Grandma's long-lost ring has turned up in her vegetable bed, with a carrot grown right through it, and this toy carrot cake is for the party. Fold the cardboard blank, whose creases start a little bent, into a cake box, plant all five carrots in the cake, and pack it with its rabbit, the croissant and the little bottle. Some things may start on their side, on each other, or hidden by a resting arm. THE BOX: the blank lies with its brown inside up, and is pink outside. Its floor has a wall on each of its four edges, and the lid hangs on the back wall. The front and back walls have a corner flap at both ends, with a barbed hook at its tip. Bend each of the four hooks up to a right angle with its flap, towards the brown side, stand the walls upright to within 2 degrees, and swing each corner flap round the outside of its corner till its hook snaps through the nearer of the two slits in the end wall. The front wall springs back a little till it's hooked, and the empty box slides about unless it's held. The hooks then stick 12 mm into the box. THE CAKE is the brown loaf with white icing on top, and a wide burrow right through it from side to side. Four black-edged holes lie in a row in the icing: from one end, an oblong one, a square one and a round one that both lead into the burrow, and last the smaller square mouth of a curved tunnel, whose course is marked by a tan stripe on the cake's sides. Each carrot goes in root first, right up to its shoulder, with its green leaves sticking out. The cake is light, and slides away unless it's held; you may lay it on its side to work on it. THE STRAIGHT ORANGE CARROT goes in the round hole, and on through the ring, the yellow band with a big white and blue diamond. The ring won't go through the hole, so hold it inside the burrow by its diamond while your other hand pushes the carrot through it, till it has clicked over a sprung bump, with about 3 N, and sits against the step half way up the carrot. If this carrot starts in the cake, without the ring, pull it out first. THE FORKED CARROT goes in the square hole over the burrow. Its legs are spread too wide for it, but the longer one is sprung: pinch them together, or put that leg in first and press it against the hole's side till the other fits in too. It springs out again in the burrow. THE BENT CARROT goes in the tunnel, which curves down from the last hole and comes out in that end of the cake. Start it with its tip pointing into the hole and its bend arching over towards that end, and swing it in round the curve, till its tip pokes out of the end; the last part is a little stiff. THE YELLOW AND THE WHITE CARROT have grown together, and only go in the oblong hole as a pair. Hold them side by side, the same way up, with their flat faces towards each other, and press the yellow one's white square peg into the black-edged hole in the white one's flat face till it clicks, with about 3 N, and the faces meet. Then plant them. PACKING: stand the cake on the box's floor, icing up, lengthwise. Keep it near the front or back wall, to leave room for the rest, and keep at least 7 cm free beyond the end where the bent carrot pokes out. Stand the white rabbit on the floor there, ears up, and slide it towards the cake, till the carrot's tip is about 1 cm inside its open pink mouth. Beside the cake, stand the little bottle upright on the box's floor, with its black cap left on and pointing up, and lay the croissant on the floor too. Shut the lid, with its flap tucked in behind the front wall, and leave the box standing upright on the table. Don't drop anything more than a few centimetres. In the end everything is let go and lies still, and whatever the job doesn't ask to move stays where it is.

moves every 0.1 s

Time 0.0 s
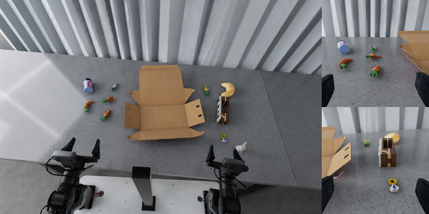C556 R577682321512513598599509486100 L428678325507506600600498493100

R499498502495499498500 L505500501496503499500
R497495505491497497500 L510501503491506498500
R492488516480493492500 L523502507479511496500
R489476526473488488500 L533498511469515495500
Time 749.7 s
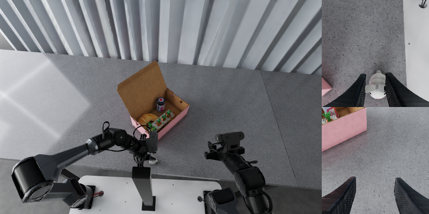C556 R562664321488565575599500516046 L499692314558581501498503400024

R499500501 L498505494498501501492
R499500501 L498505494
L498505494
L498505494
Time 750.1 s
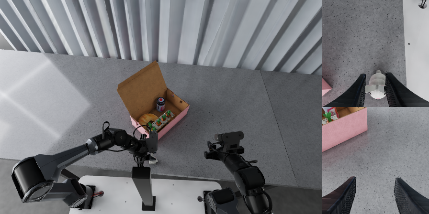C556 R562664321487565575599500517046 L500692313558581501498502400024

L498504495
L498504495
L498503495
L497495495
L497486495
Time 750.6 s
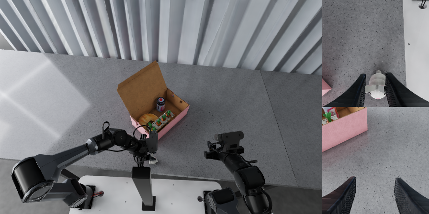C556 R562664321487565575599500517046 L499692313558581501499502400024

L497485495
L499484497
L500486500
L501489501
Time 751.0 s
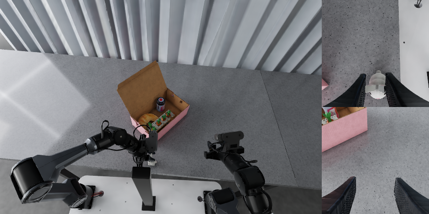C556 R562664321487565575599500517046 L499690312556583498498499400024

L501490500
L501491500
L501491501
L501491501
L501491501
L501491501
L501491501
L501492500
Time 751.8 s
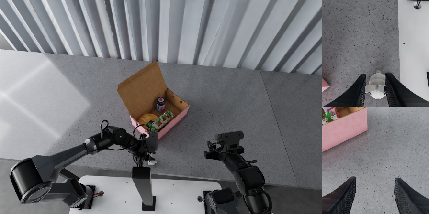C556 R562664321487565575599500517046 L499688312557582499498500400024

L500495500
L500498500
hold
hold
L504492502501497499490
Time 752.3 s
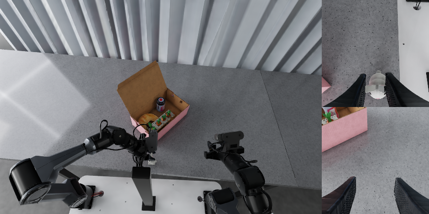C556 R562664321487565575599500517046 L499688312557582499498500400024

L508485504502495498490
L520468511503489496490
L529455518505484494490
L537449530506479492490
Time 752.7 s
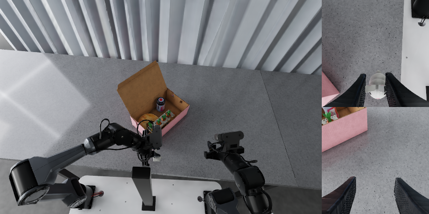C556 R562664321487565575599500517046 L505677314559580508509503400024

L541450541506477492490
L542458553506476492490
L541462560507476492490
L536465566509477491490
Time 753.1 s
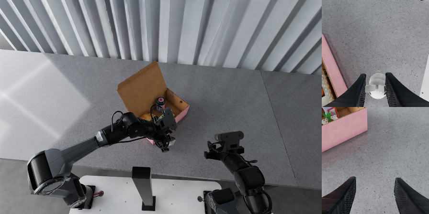C556 R562664321487565575599500517046 L521664331559576528537506407024

L532465570510477490490
L525467574511477490490
L519468577512477490490
L509473580513477490490
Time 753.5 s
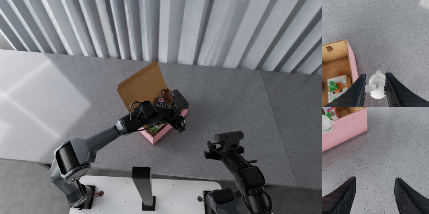C556 R562664321487565575599500517046 L529661349554572544557507418024

L501475582513477490490
L495478578512483491490
L492477574512490492490
L492475556512496494490
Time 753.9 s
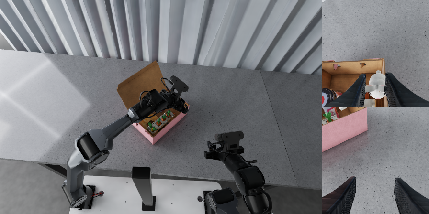C556 R562664321487565575599500517046 L529664372547569555572507431024

L494472538512499495490
L496470521511500496490
L498467511511501496490
L498467507510501496490
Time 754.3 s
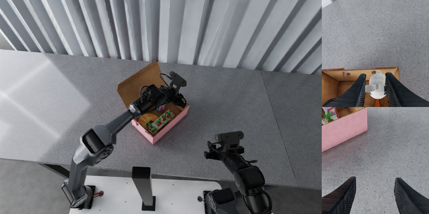C556 R562664321487565575599500517046 L529665378547568556572508431024

L498467506510501496490
L498468506510500496490
L498468507510500496490
L497468507510500496490
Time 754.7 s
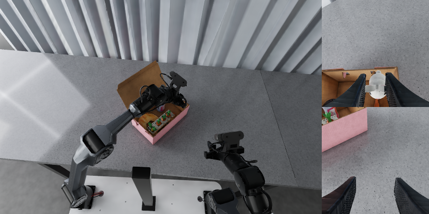C556 R562664321487565575599500517046 L529665378547568556571507430024

L497468507511500496490
L497468506511500496490
L497468506510500496490
L497468506510500495490
L498468506510500495490
L497468507511500496490
L497468507511500496490
L497468507511500495490
L498468506510500495490
L497468507510500496490
L497467507511500496490
L497467507511500495490
L497468507511500495490
L497468507511500496490
L497467507511500495490
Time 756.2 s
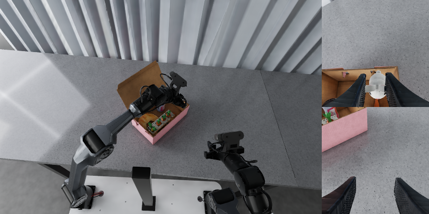C556 R562664321487565575599500517046 L529665378547569556571507430024

L497466507511500495490
L497467507511500495490
L497466507511500495490
L497466507511500495490
L497466506511500495490
L497466507511500495490
L497466507511500495490
L497466507511500495490
L497466507511500495490
L497466507511500495490
L498470505509500496490
L497478504507500497490
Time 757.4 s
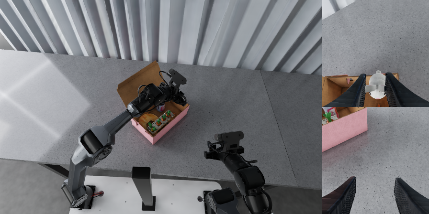C556 R562664321487565575599500517046 L529660379549564559572509431024

L498487503504500499490
L499492503503500499490
L500493502
L500494502
L500493502
L500493502
L500494502
L500493502
L500493502
L500493502
L500494502
L500494502
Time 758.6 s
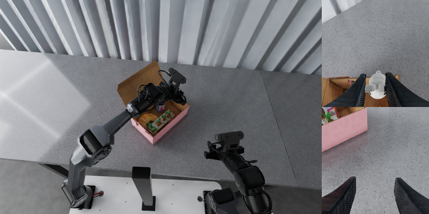C556 R562664321487565575599500517046 L529659379550563560572509431024

L500494502
L500494502
L500495501
L500495501
L500495502
L500495501
L500495501
L500495501
L500495501
L500494501
L500495501
L500497501
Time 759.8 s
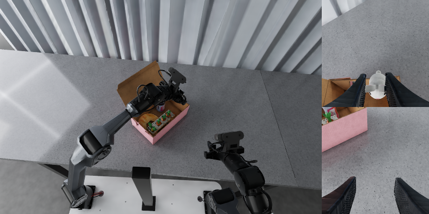C556 R562664321487565575599500517046 L529658380550562561572510431024

L500497501
L500497501
L500497501
L500497501
L500497501
L500498501
L499501500
L498505498500500501490
L494515496499499502490
L492525494497499503490
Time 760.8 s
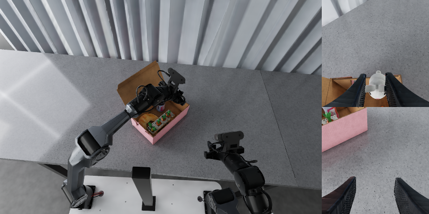C556 R562664321487565575599500517046 L527659379549562561572511431024

L493533495492498507490
L496537496487498511490
L499539500485497513490
L503543502483498515490
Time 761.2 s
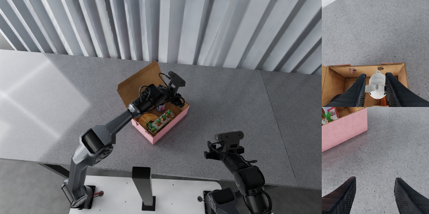C556 R562664321487565575599500517046 L526667379542571556572511432024

L506542503486498512490
L507539503489499509490
L505529500493500506490
L503520498495500504490
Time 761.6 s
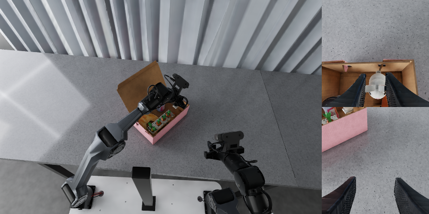C556 R562664321487565575599500517046 L528676382535579551572512432024

L501513495496500503490
L501509494497500502490
L500508494496500502490
L500508494496500502490
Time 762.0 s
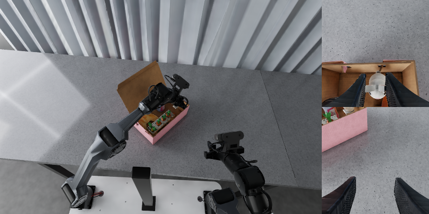C556 R562664321487565575599500517046 L529677383535579551572512432024

L499508494496500502490
L499508493497500502490
L499508493497500503490
L500509493496500502490
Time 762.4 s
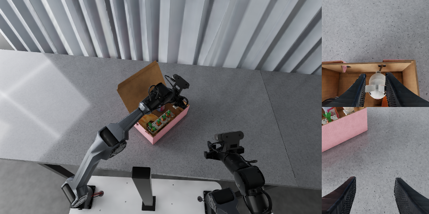C556 R562664321487565575599500517046 L529677383534579551572512432024

L500507494497500502490
L499507494497500502490
L500507494497500502490
L499507494497500502490
L499507494497500502490
L499507494497500502490
L500507494497500502490
L500507494497500502490
L499507494497500502490
L499507494497500502490
L499507494497500502490
L500507494497500502490
L500507494497500502490
L499507494497500502490
L499507494497500502490
L499507494497500502490
L500507494497500502490
L500507494497500502490
L499507494497500502490
L499507494497500502490
L499507494497500502490
L499507494497500502490
L500507494497500502490
L499506494497500502490
L499506495497500502490
L500505496
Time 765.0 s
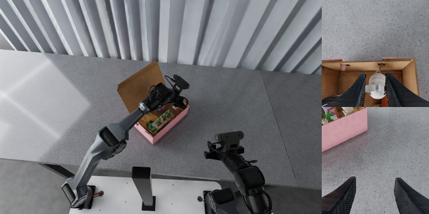C556 R562664321487565575599500517046 L528678382534580550572512432024

L500504496
L501504496
L501504497
L501504497
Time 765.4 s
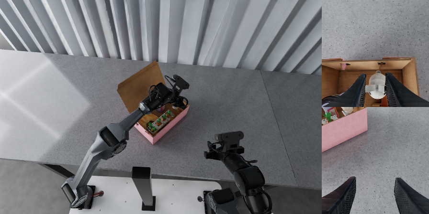C556 R562664321487565575599500517046 L528678382533580550572512432024

L501504497
L501504496
L501504496
L501504497
L501504497
L500504497
L500504497
L501504497
L500505497
L500506496
L501507495
L501507495497500501490
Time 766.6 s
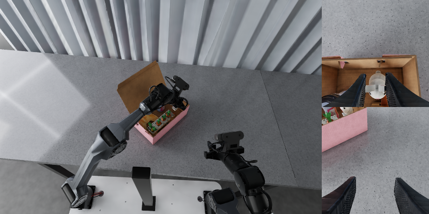C556 R562664321487565575599500517046 L528680382532581549572512432024

L502503494
L501501495
L501502496
L501501496
L501501496
L500499498
L500498499500500499490
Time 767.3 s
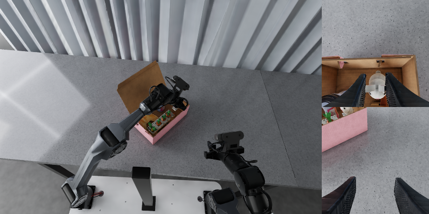C556 R562664321487565575599500517046 L528679381533581549572512432024

L500498499
hold
L501499498
L501499498
L500498498
L500498498
L501499498
L501499498
L500499498
L500498498
L500499498
L501499498
L501499497
L500498498
L500499498
L500498498
L501498497
L501499497
L500499498
L500498498
L500499498
L500498498
L500498497
L500499498
L501498498
L501498498
L501498497
L501500497
L501503497
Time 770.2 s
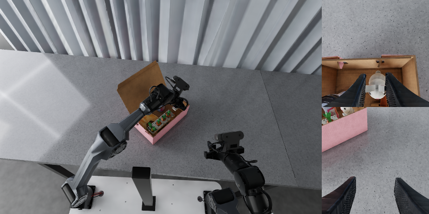C556 R562664321487565575599500517046 L528680382533581549572512432024

L502509498498499500490
L503513498
L505514498
L508517499
